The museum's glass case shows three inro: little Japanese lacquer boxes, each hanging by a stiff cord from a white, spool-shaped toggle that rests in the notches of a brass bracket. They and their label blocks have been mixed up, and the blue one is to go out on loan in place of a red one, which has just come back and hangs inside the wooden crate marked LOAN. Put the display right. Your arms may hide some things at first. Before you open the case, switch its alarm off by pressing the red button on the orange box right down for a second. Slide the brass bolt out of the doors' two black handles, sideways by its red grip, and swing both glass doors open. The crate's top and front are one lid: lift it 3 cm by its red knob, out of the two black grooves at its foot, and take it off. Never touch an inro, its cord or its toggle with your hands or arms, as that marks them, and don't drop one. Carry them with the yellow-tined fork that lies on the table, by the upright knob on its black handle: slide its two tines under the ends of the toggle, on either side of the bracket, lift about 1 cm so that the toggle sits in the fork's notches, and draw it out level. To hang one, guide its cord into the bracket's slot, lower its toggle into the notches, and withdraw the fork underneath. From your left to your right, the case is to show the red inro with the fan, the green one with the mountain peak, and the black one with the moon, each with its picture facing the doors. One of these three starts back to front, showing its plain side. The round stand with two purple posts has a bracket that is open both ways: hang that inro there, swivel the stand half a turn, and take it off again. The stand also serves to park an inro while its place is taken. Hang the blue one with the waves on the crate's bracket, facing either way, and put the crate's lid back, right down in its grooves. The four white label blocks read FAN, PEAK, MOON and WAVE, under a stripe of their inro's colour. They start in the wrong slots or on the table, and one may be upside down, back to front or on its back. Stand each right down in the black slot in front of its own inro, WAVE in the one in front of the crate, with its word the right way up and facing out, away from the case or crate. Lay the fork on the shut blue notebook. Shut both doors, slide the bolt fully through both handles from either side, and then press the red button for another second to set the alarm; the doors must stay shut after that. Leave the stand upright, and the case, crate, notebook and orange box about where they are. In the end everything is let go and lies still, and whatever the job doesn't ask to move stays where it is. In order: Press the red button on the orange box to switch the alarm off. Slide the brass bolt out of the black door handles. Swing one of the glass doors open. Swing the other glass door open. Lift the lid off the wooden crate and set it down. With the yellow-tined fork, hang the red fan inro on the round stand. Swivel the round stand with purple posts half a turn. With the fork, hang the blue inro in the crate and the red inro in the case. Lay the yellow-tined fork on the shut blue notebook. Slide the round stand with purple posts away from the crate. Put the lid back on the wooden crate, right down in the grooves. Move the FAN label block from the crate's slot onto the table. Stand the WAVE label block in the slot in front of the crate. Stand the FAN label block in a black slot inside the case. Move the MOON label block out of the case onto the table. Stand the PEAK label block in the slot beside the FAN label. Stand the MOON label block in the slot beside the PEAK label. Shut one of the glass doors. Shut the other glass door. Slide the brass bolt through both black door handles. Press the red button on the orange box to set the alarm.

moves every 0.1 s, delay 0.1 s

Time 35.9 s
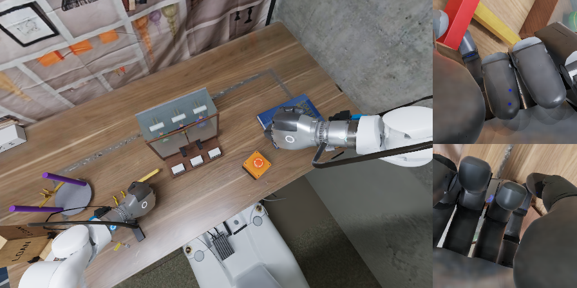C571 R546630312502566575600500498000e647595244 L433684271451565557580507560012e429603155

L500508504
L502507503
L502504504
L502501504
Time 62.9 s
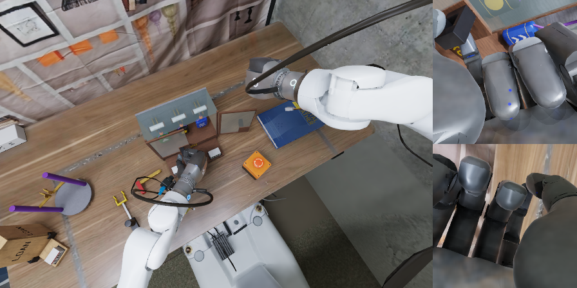C571 R536618339538564567587500451000e628584267 L472673303440535572577500564014e448624168

hold
hold
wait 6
L500501493500508500500
L501501487500516501500
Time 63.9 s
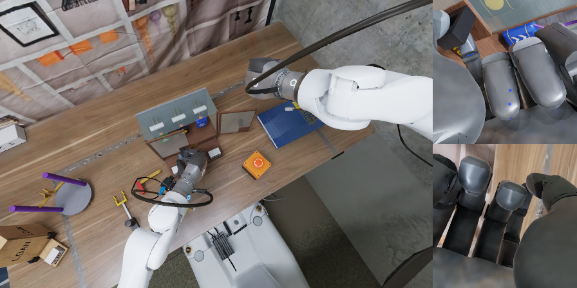C571 R536618339538564567587500451000e628584267 L472673302442534574578499562011e447624167

L499501484499520501500
L498501484499520500500
L497501484500520500500
L496501484500519500500
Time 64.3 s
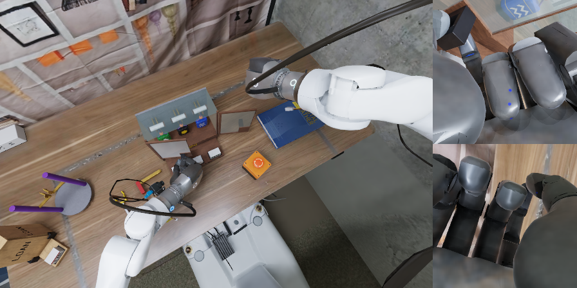C571 R536618339538564567587500451000e628584267 L472673296464534587592500539011e439617163

L495501486499518500500
L495501489499515500500
L496501491500512500500
L498500495500507500500
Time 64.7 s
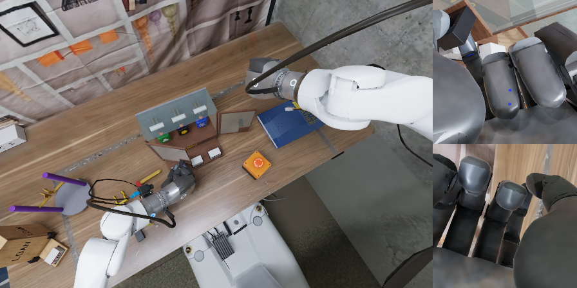C571 R536618339538564567587500451000e628584267 L470673291485534593599500516011e435612163

L498500496500506500500
L497500495500508500500
L497501494500509500500e493487509
L496501494500509500500e492486510
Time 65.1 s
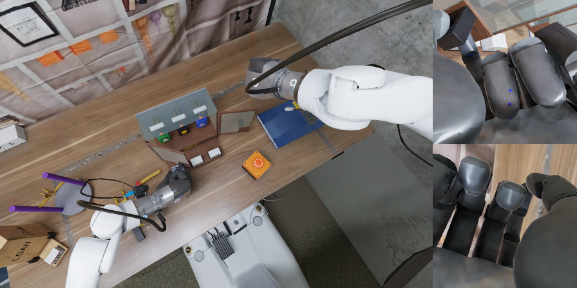C571 R536618339538564567587500451000e628584267 L469674289494534594600500506011e434610165

L497501495499507500500
L499500498499503500500
hold
hold
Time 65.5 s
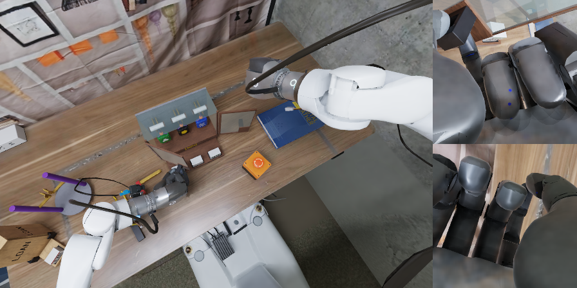C571 R536618339538564567587500451000e628584267 L468674287501534594600500498011e432607167

hold
L500497500500500500525
L499494500500500500525
L499494500500500500513
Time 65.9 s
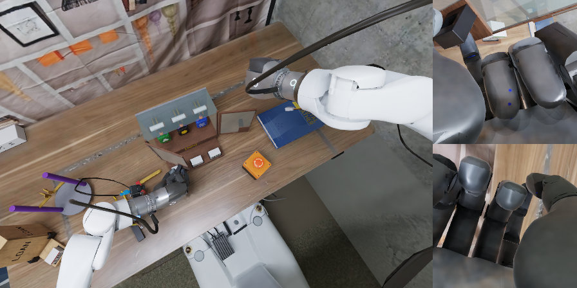C571 R536618339538564567587500451000e628584267 L468674287502535594600500498025e432607167

L499495501
L499497502
L499497502
L499497502
L499497502
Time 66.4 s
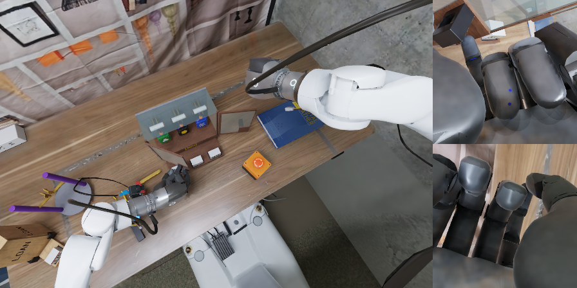C571 R536618339538564567587500451000e628584267 L468673286502535594600500498032e432606167

L499498501
hold
hold
hold
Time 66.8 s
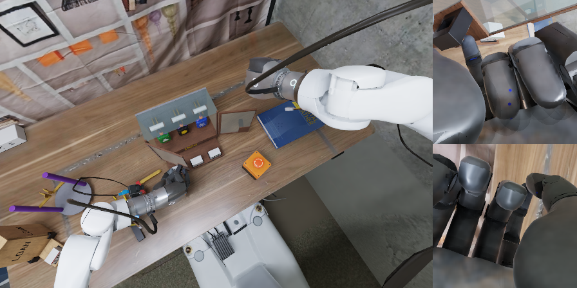C571 R536618339538564567587500451000e628584267 L468672287502535594600500498032e431606166

L500495487
L500491474
L506482475497496499500
L516474483495491497500
L522463494494489496467e489479489
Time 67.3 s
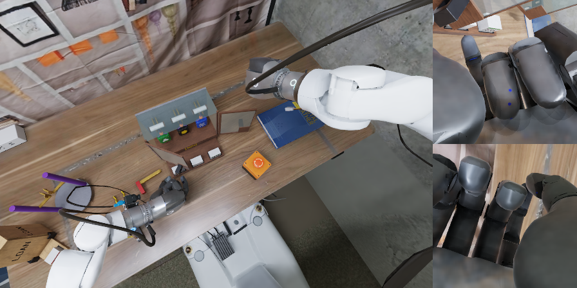C571 R536618339538564567587500451000e628584267 L468667279497538592600499504032e428602159

L521461497492487495467e491480497
L517460501491487496492
L515460503491487497500
L510460509492486497500
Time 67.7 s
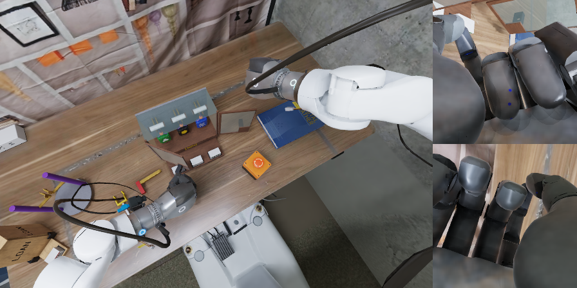C571 R536618339538564567587500451000e628584267 L475653278483551584597492525000e426596158

L508460512492486497500
L504464515491486497500
L501466518491486497500
L497471523491486497500
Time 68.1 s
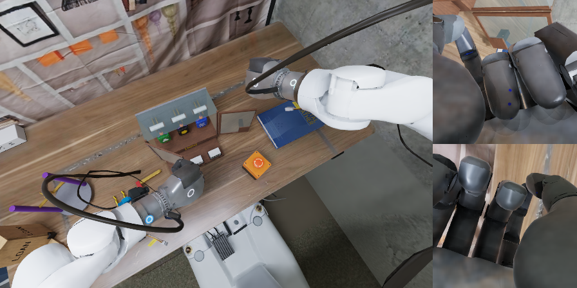C571 R536618339538564567587500451000e628584267 L479639282470564571589491545000e425593167

L495474525491485497500
L494480529491485497500
L494485531490485497500
L494492531490487498500
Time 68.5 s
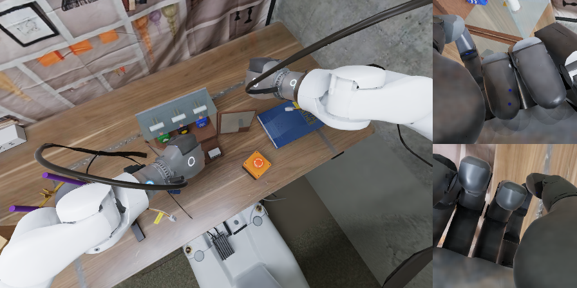C571 R536618339538564567587500451000e628584267 L479629291461575554577494563000e428589181

L494496528492489498500
L494500522494491498500
L495501517496493499500
L497506510497496500500
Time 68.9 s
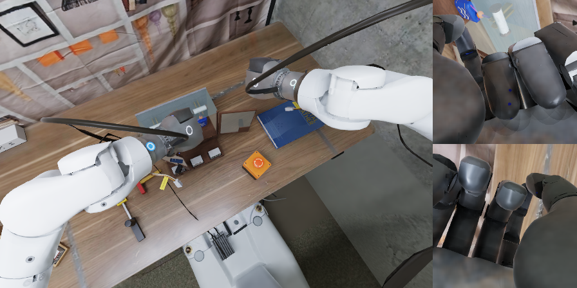C571 R536618339538564567587500451000e628584267 L477627301457581541567498574000e432586192

L499509505
L499511503
L500510503499499500500
L501511502
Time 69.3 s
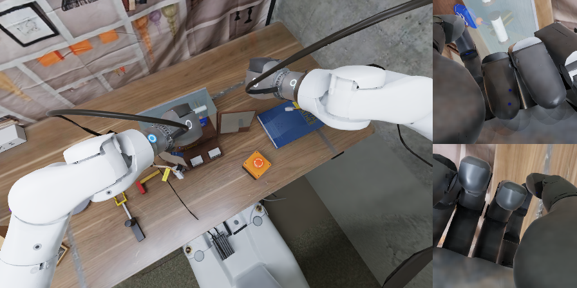C571 R536618339538564567587500451000e628584267 L476629304456581539566499575000e434585195

L500511502499499500500
L499510502
L500507501
L500504500
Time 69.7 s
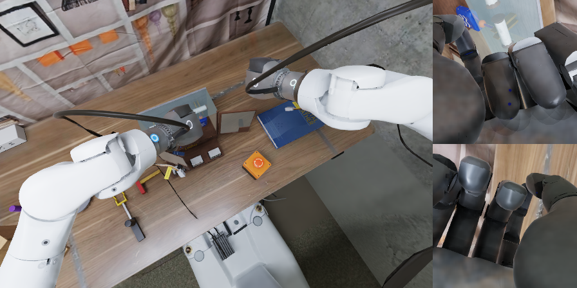C571 R536618339538564567587500451000e628584267 L476632304456582538565500576000e434586195

L501503500
L501502500
L500502500
L500502500
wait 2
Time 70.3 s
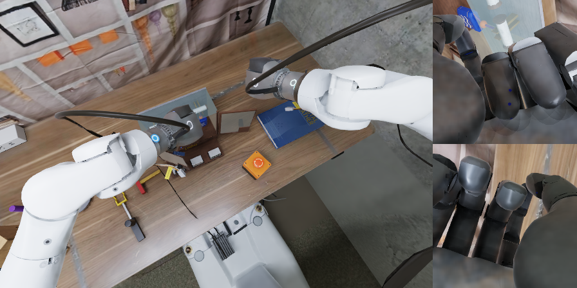C571 R536618339538564567587500451000e628584267 L476633304456582537565500576000e435587195

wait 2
L500509499499499499500
L501518497
L500521491499498500500
L499517487499498500500
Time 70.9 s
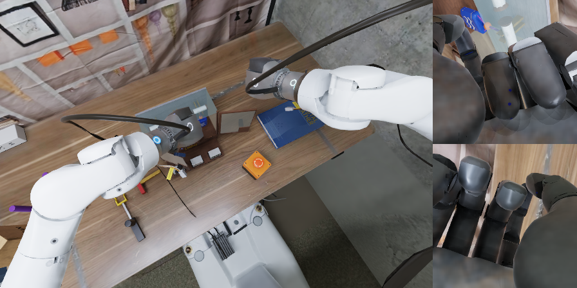C571 R536618339538564567587500451000e628584267 L476637304456582536564500577000e434588194

L497508481500497500500
L495502477501496500500
L493498472501495500500
L491498469500494500500
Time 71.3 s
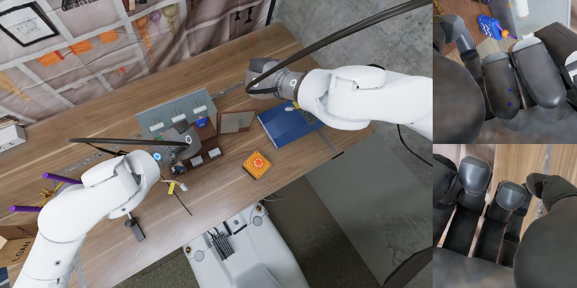C571 R536618339538564567587500451000e628584267 L474640296454582534559500580000e431592186

L485499468500493500500
L481499469500493500500
L484499476500494500500
L480498480500494500500
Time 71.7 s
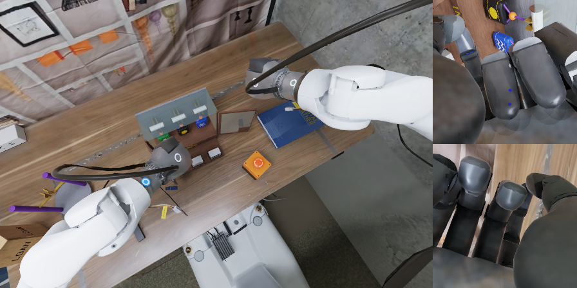C571 R536618339538564567587500451000e628584267 L468640285451582529551501586000e427593173

L474498480500493500500
L475499483500493501500
L475499488500493500500
L471499491500492500500
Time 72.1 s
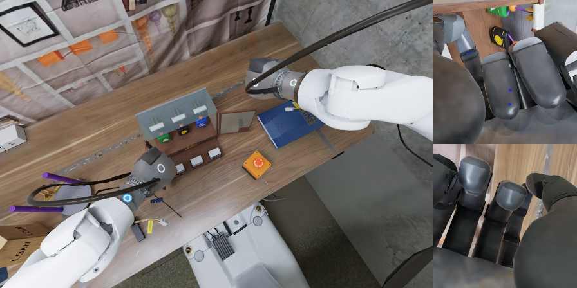C571 R536618339538564567587500451000e628584267 L459640278448582524543501590000e424591164

L470499494500492500500
L471499498500493500500
L471499502501493500500
L475499502500494500500
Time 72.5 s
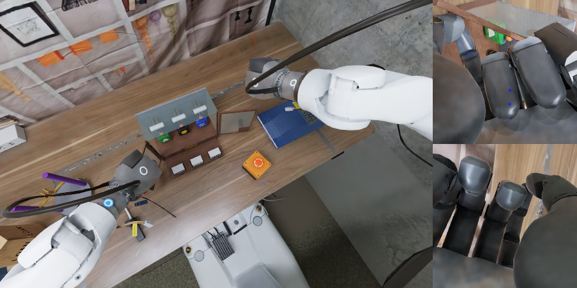C571 R536618339538564567587500451000e628584267 L448640276447582519534501594000e423590159

L480499504500494500500
L482498505500495500500e502504503
L484498506500495500500
L490498504
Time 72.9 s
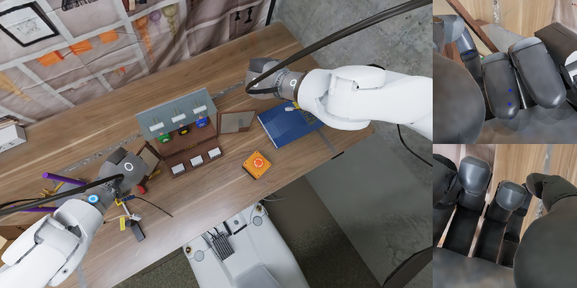C571 R536618339538564567587500451000e628584267 L440640278446583515527501596000e423590159

L492499503500498500500
L492499504500498501500
L491498504500497501500
L492498504
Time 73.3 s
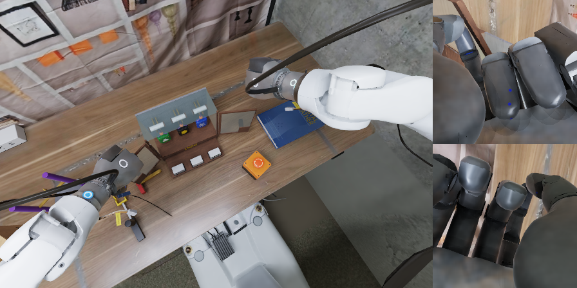C571 R536618339538564567587500451000e628584267 L437640279445582513524501597000e424590160

L492498504501498500500
L492498505501498500500
L494498504
L496498502
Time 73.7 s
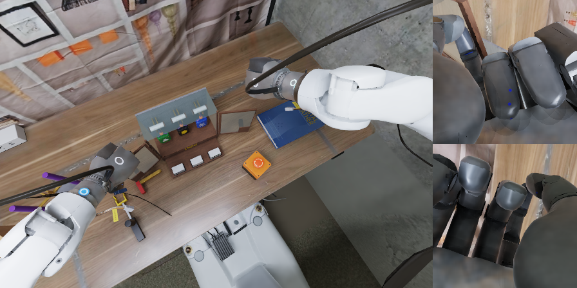C571 R536618339538564567587500451000e628584267 L435640280445583512521500598000e424591161

L498498501
hold
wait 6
L503484495
L505468491
